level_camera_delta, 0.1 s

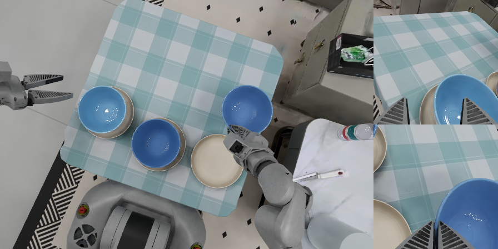R 160 835 57, -18 86 47, 56 -30 77, 2. L -387 801 191, 70 67 25, 56 -30 -77, 71. Camera 976, 1 100 9, 100 -1 0

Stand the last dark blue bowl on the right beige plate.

R500499499500500500498 L500500500500500500501
